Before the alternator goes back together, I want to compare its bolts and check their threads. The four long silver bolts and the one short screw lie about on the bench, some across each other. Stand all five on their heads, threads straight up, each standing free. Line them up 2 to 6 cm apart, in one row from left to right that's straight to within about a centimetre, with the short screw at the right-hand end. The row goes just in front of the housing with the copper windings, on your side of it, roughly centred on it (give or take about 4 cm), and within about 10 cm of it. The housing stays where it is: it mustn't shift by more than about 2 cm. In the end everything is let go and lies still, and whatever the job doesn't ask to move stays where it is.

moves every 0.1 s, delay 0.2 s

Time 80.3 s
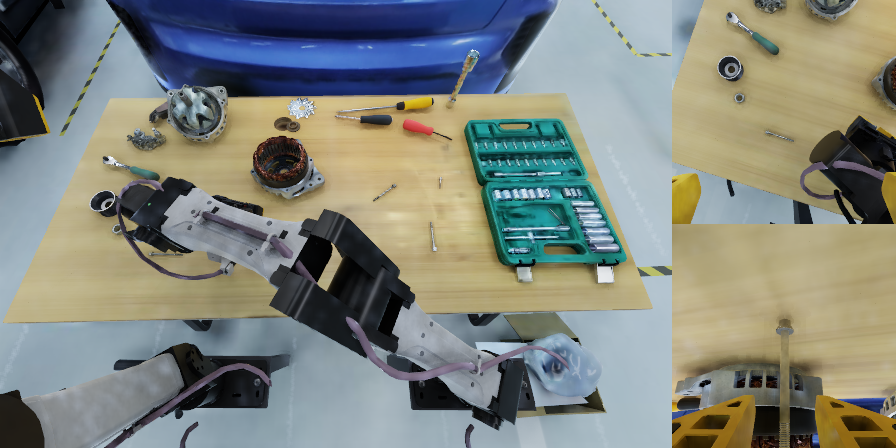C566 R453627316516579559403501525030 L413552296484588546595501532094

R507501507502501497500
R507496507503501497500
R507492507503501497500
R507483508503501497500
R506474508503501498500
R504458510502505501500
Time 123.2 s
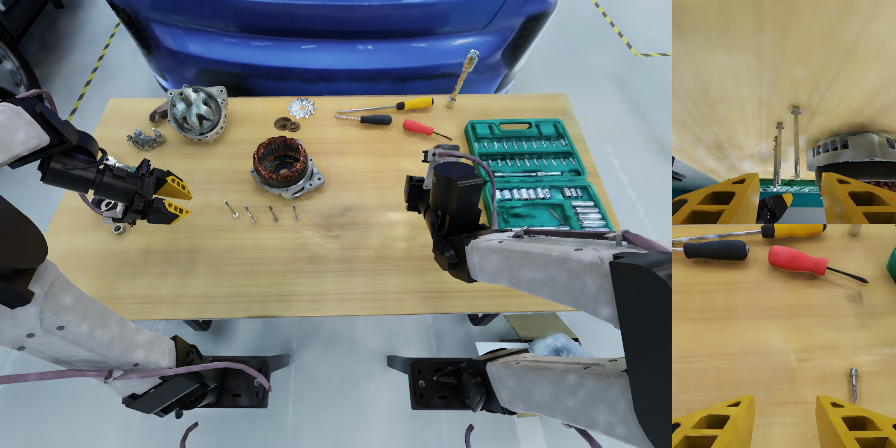C566 R550622334507550586600498493030 L426620313561579508486502599031

R524503517501507502500
R526506517500507501500
R518506515502505502500
R511503514504502502500
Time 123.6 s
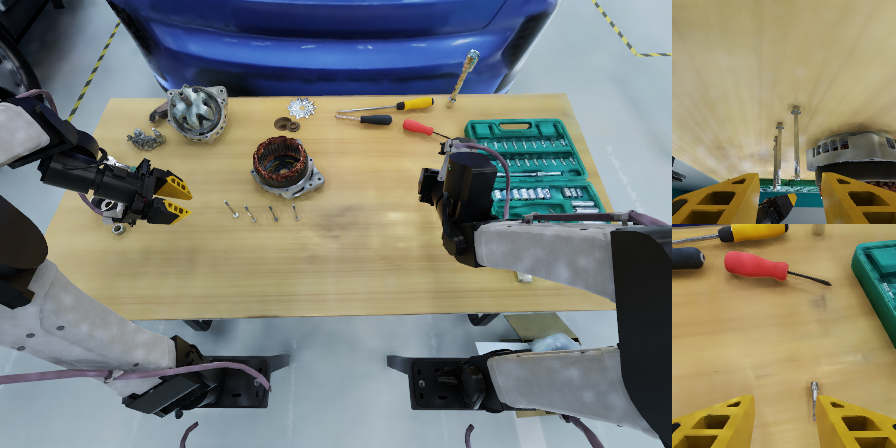C566 R558624337514552584599498485030 L426620313561579508486502599031

R506504511503501502500
R505506508
R505503507
R505503506
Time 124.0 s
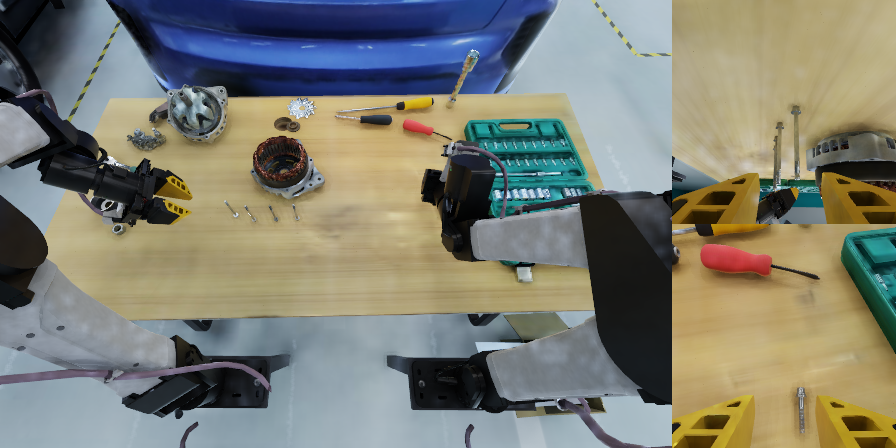C566 R561628339516551585598498482030 L426620313561579508486502599031

R505503505
R504505504
R504506503
R505506502
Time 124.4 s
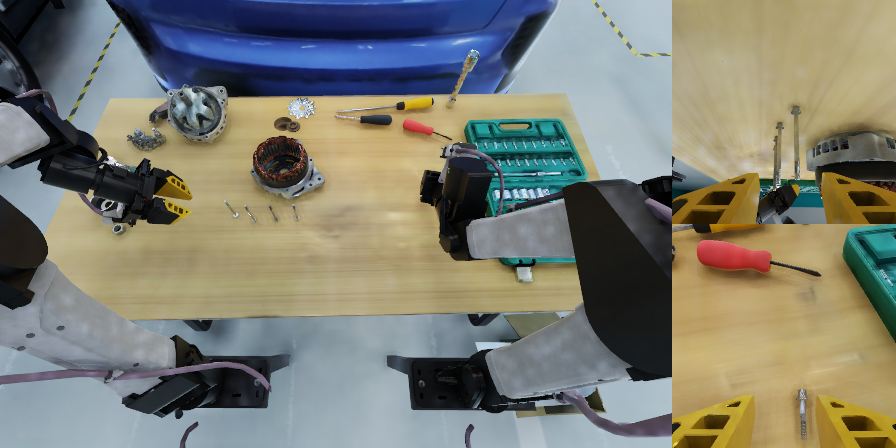C566 R561630340516550585598498482030 L426620313561579508486502599031

R504503501
R504501501
R504500501
R504500501
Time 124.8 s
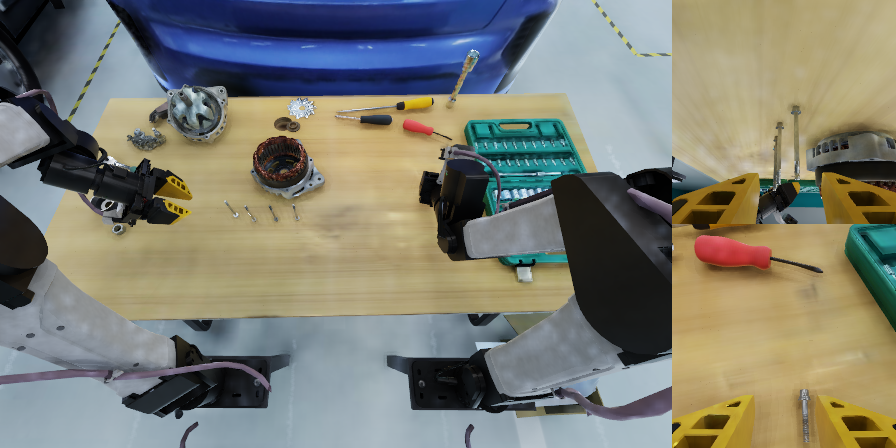C566 R561631340516550585598499482030 L426620313561579508486502599031

R504501501
R504500501
R504500501
R503500501
R503500501
R503500501
R503500501
R502500501
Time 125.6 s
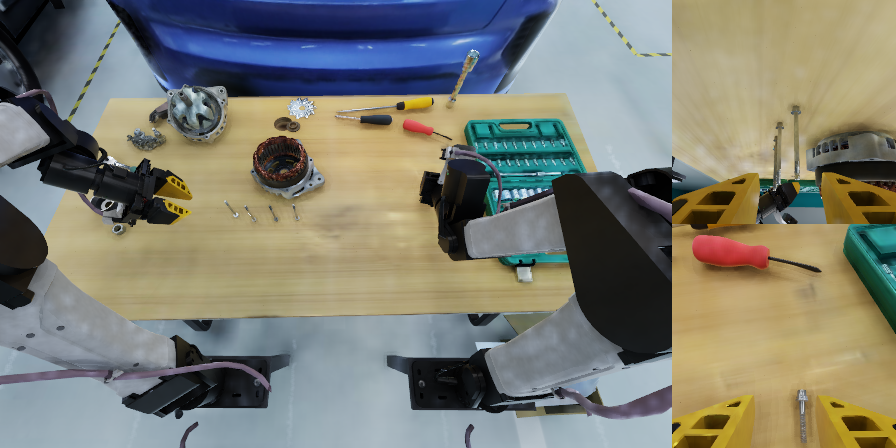C566 R562631340516550585598499482030 L426620313561579508486502599031

hold
hold
hold
hold
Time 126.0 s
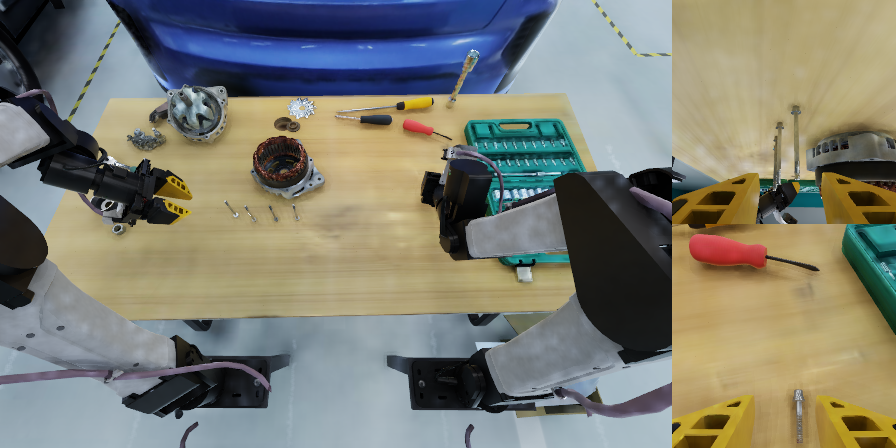C566 R562632340516550585598499482030 L426620313561579508486502599031

R502502500
R503505500
R505510498
R505513497
R503515495
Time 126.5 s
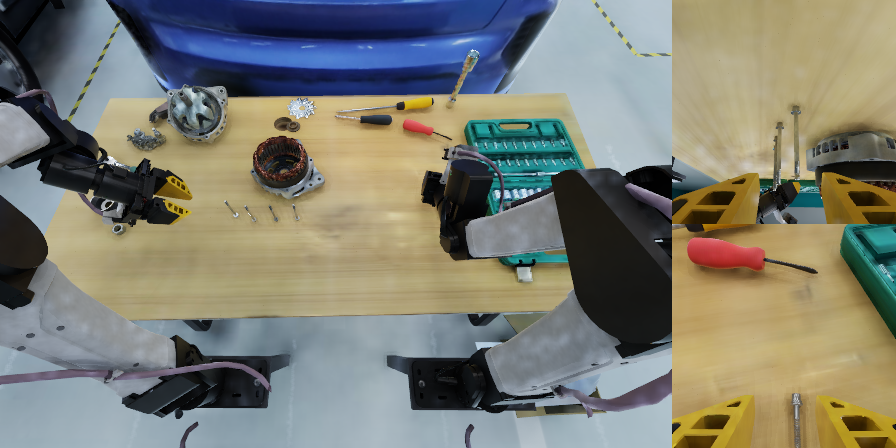C566 R563632341516549586598500481030 L426620313561579508486502599031

R502516494
R500515495
R500514496
R500514494497499499500
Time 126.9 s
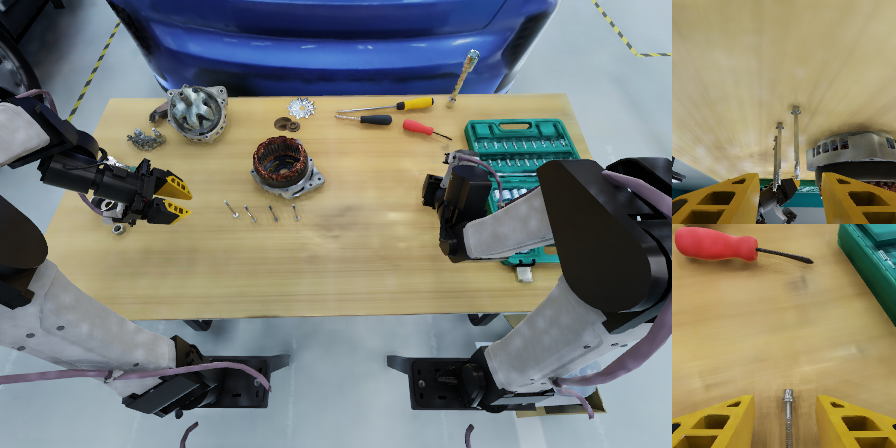C566 R564636341516549586598501481030 L426620313561579508486502599031

R500514492496499499500
R500515491495499499500
R500519489493500499500
R500522487492500499500
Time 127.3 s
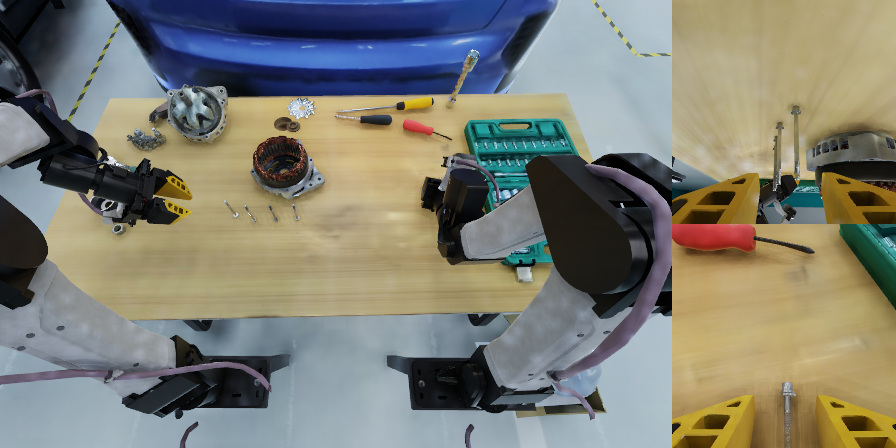C566 R564638341516549586598501481030 L426620313561579508485502599031

R500526485491500499500
R500526485491500499495
R500525484491500499495
R499525484490499499492
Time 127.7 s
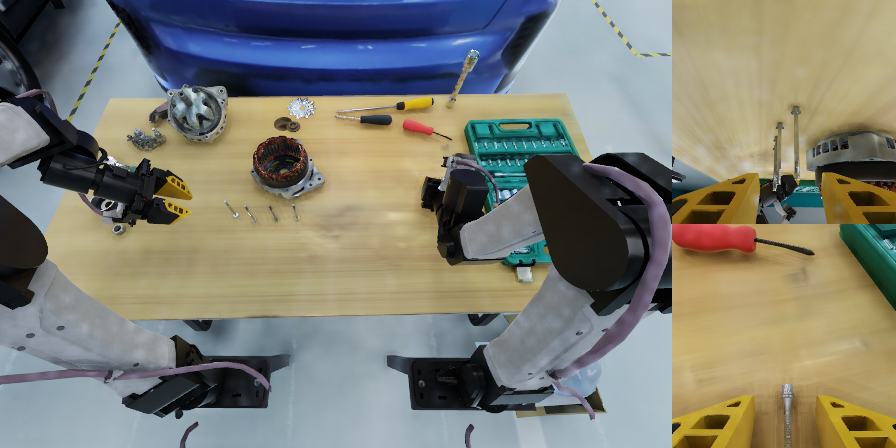C566 R564638341516548586598501481029 L426620313561579508485502599031

R498525484490499500492
R497525484490499500492
R497525485490499500492
R497525485490498500492
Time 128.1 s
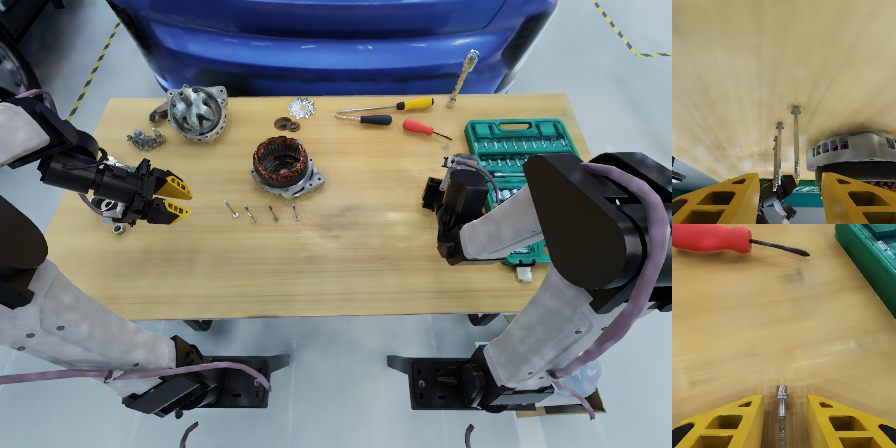C566 R565638341518548586598500480019 L426620313561579508485502599031

R497524485491498500494
R497524485491499500495
R497525484490499500495
R497525484490498500495
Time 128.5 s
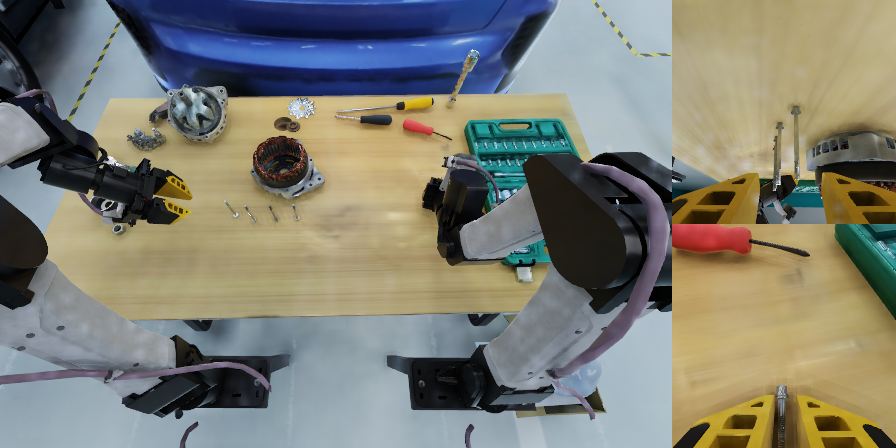C566 R565638341518547586598500480007 L426620313561579508485502599031

R497525484490498500500
R497525484490498500500
R497525484490498500500
R497525485490498500500
R496509490494498500506
R496492496498498500500
R496482496
R496474497
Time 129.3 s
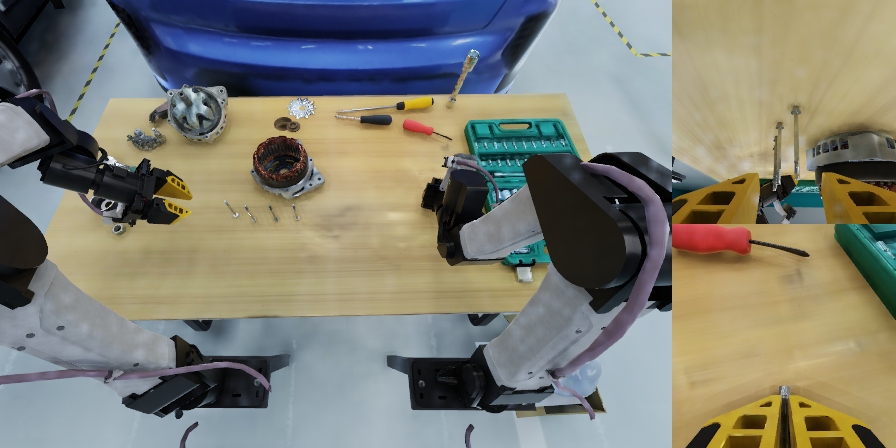C566 R565638341518548586598500480002 L426620313561579508485502599031

R491465498497500502500
R486456500496501504500
R477453505496503507500
R467453509496505510500
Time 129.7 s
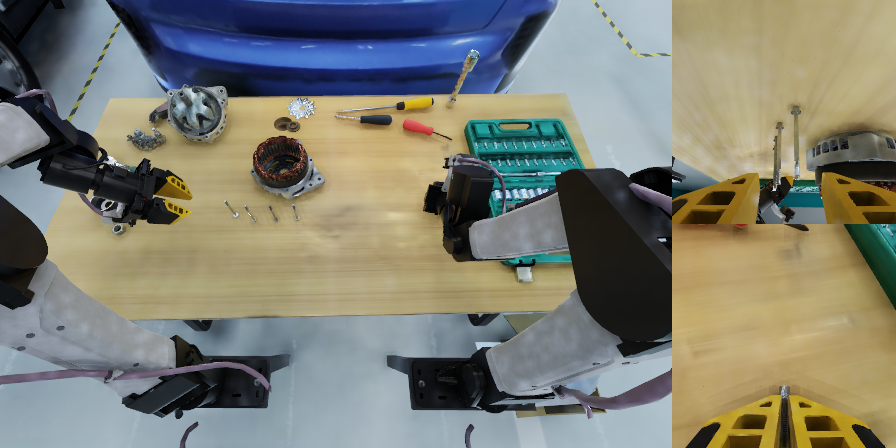C566 R564636335517562576598497481002 L426620313561579508485502599031

R463461506493508511500
R463466503491510512500
R463467504491511512500
R463468504491512512500
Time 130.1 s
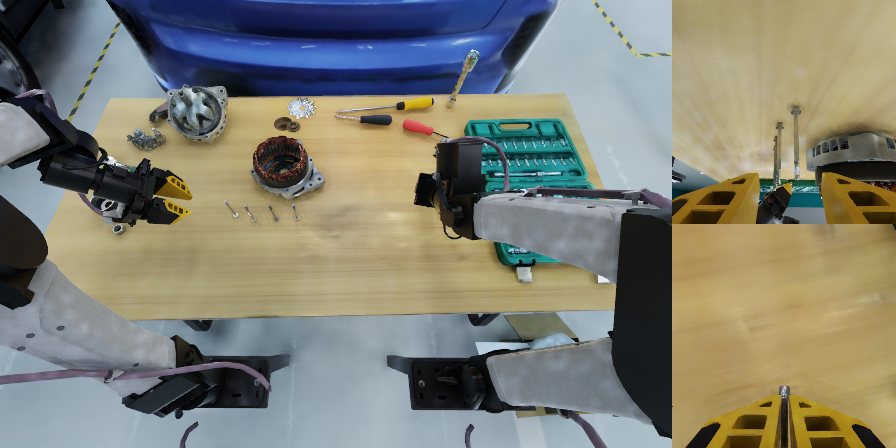C566 R553631332513578561598501479002 L426620313561579508485502599031

R461471504491512513500
R460479502488511513500
R458486498485510513500
R456488497485510514500
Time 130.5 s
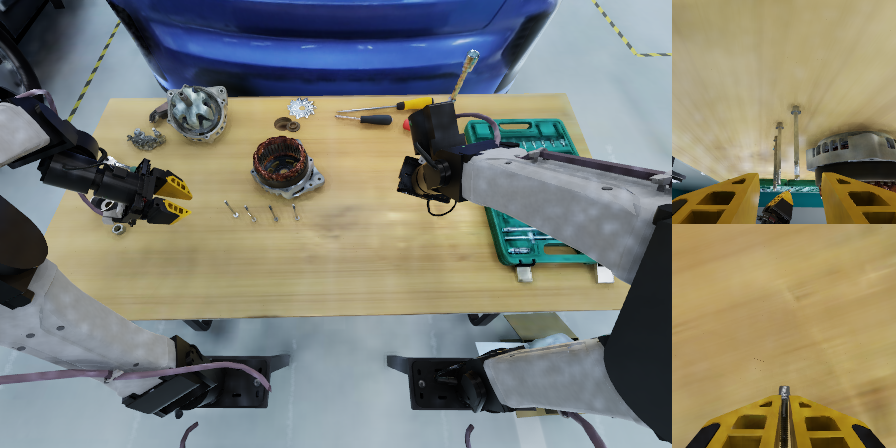C566 R543624330510589544595505469002 L426620313561579508485502599031

R454487497485510514500
R453488496484510514500
R453489496483509514500
R452490494483509515500
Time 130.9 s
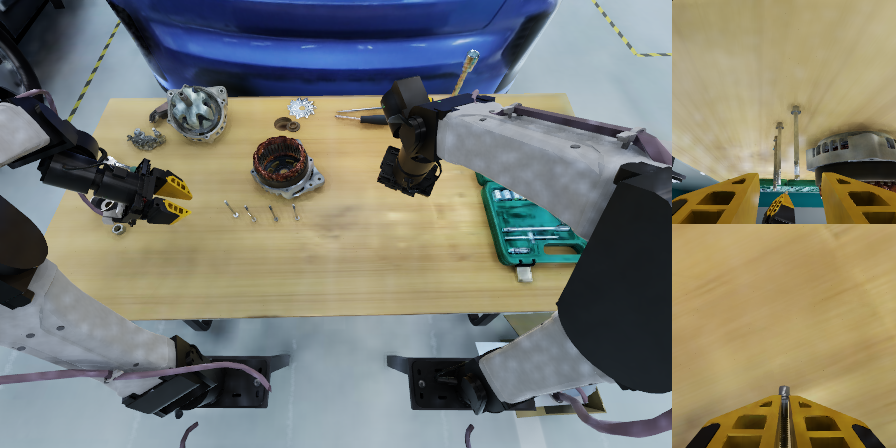C566 R533622327505597524592506460002 L426620313561579508485502599031

R452490493483508515500
R451490491482508514500
R451490491481508514500
R450491490481508514500
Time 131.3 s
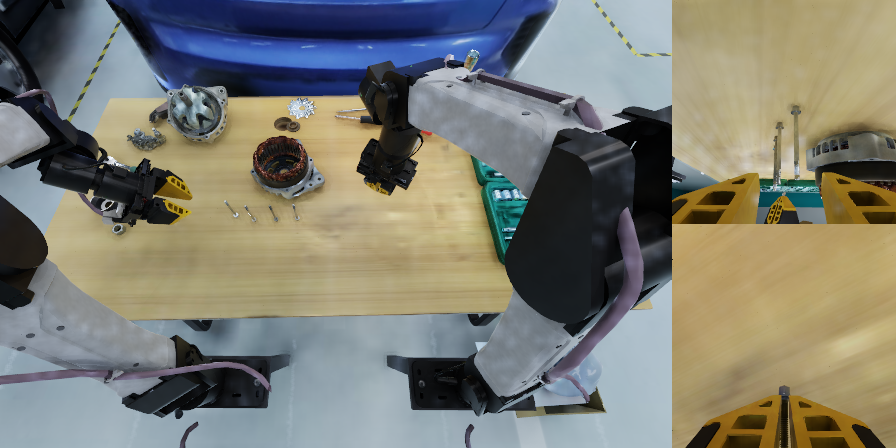C566 R522621325495600502587506451002 L426620313561579508485502599031

R450492489480508514500
R450493488480507514500
R450495488480507514500
R451497487481507513500
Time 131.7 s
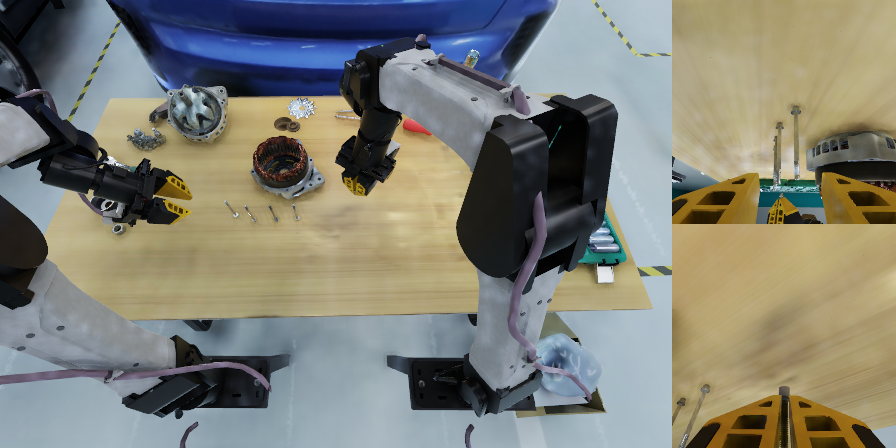C566 R508620322481596478581503442002 L426620313561579508485502599031

R454504487484506512500
R459509488487505510500
R470506489491503507500
R479508493495502504500
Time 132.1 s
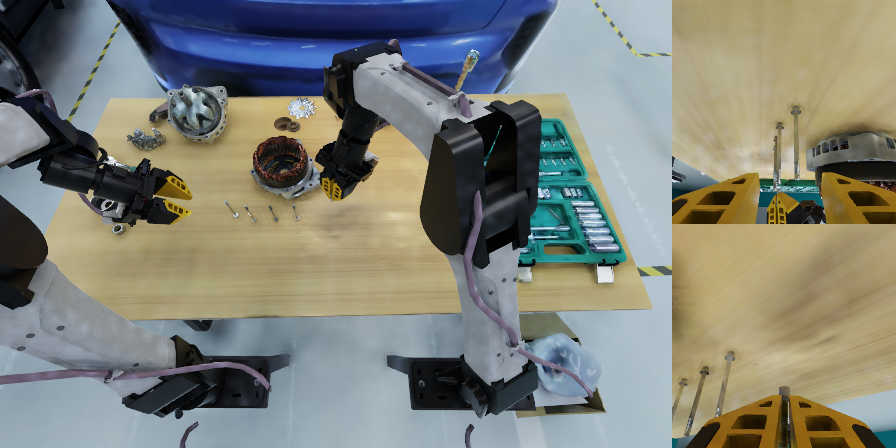C566 R498622319471589464578501437002 L426620313561579508485502599031

R485508496498501503500
R489511496
R492514492497500500500
R494513490496499499500
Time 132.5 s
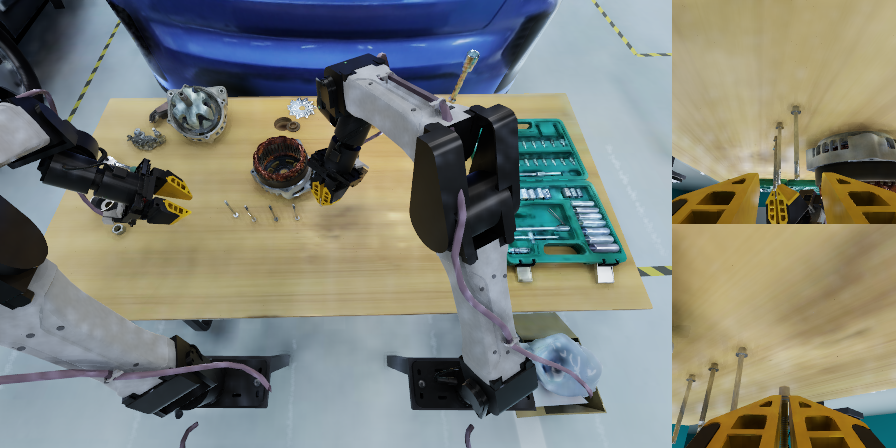C566 R493625319465586462576502435002 L426620313561579508485502599031

R495512489496499498500
R494512490496499499500
R494512490497499499500
R494513490496499499500
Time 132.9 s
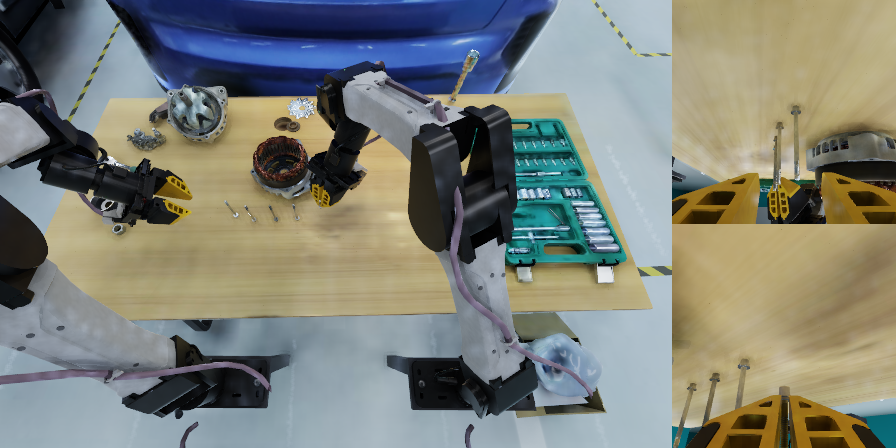C566 R493628319465585462576502435002 L426620313561579508485502599031

R495511489496499499500
R495508490497499499500
R495506490497499499500
R494504490497499499500
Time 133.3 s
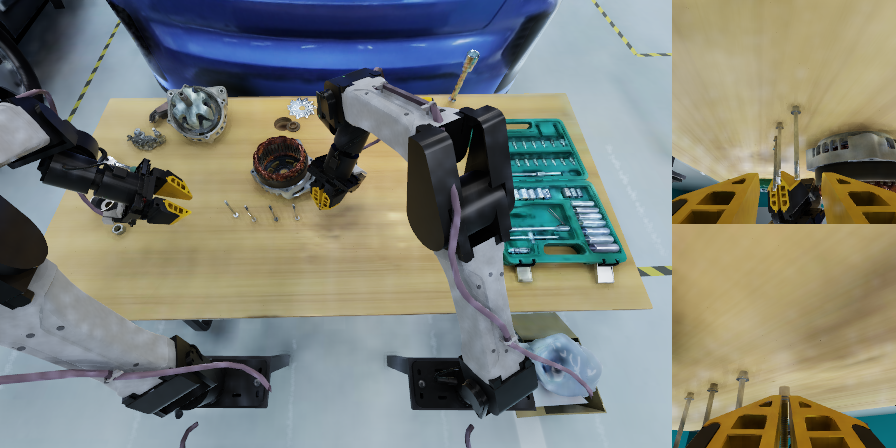C566 R493630319465585462576502435002 L426620313561579508485502599031

R495503490497499499500
R495503491497499499500
R495503491497499499500
R494503491497499499500
R494503491497499499500
R494503491497499499500
R494503491
R494503491
R495503493
R497502494
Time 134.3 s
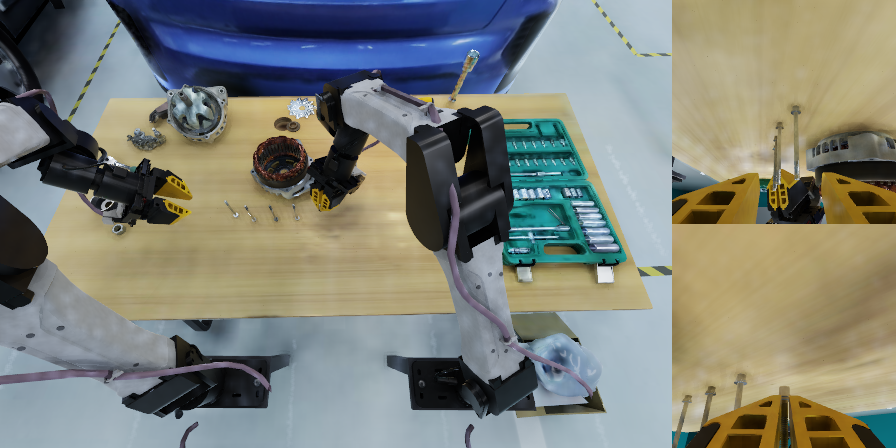C566 R492631319465585461576502435002 L426620313561579508485502599031

R497502494
R497502495
R497502495
R497502495
R497502495
R497501495
R497501495
R497502495
R497502495
R497502495
R497501495
R497501495
R496505495
R496508494
R496511493
R496513492
R496514492
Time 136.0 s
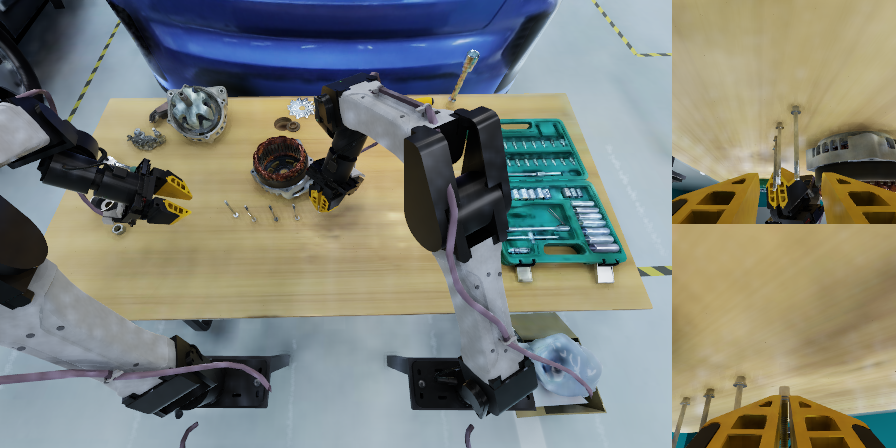C566 R492632318465585461576501435002 L426620313561579508485502599031

R496514491497499499500
R497514491496499498500
R498515490496499498500
R498515490496499498500
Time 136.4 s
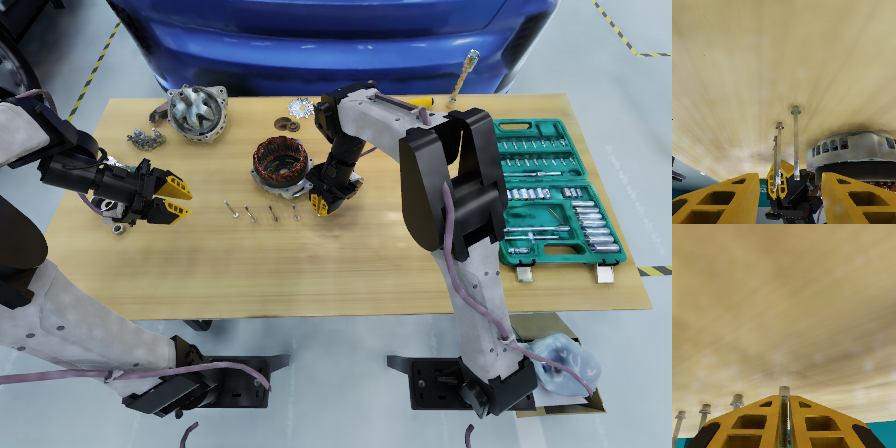C566 R492636318466585460576501435002 L426620313561579508485502599031

R499517490495499497500
R500517490495499497500
R500518490496499497500
R500512492497499497500
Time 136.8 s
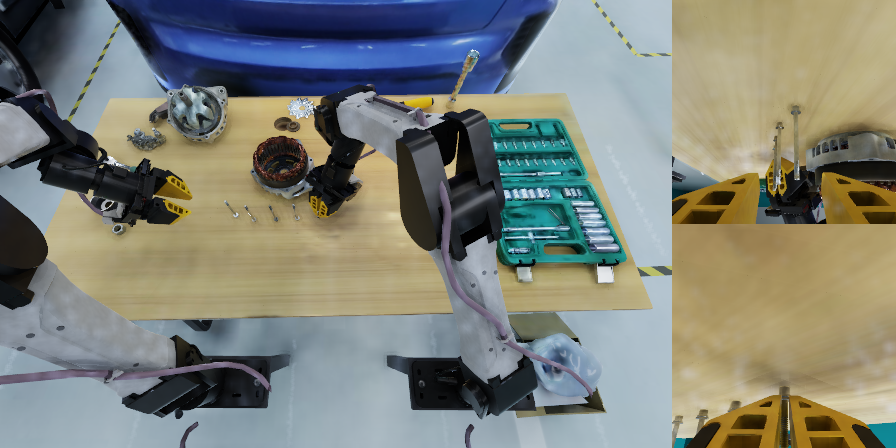C566 R491637317465584459576501435002 L426620313561579508485502599031

R500506493498499498500
R499506493499499498529
R499507493498499497529
R500505493498499497516
R499504495
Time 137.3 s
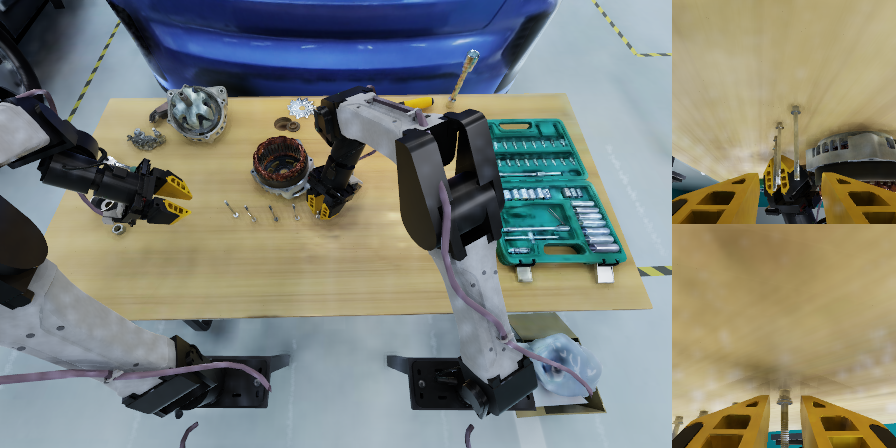C566 R491637317464584459576501435022 L426620313561579508485502599031

R499503496
R499503496
R501500498
R503497500
R506491505
R509485512
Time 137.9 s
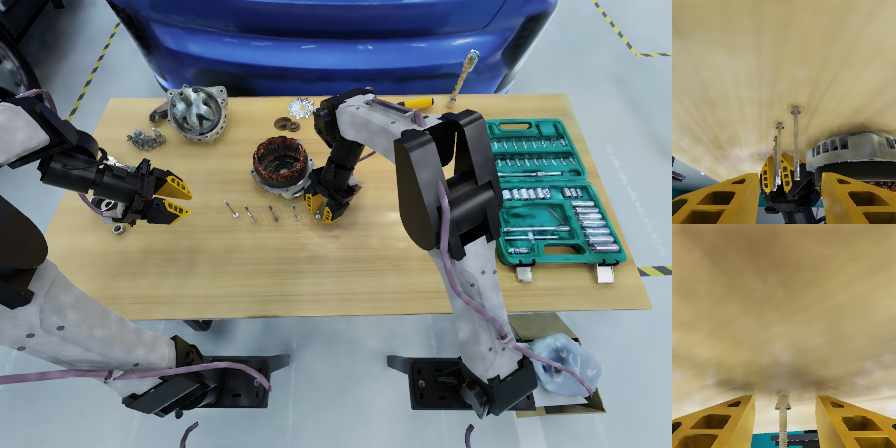C566 R491638317465584458576500435030 L426620313561579508485502599031

R511480518503501500500
R516480522504503500500
R522482521503505500500
R523484519503504500500
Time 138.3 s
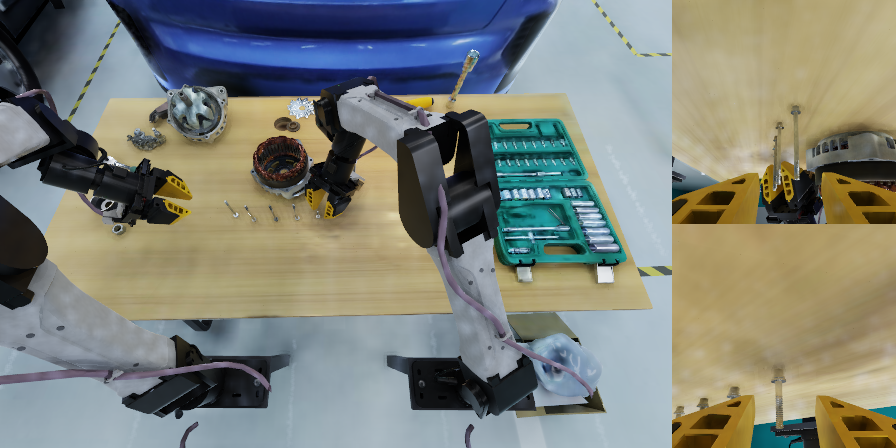C566 R493632319465583457575497434030 L426620313561579508485502599031

R517489513503502499500
R515489513503502500500
R514489511503501500500
R514488511503502500500
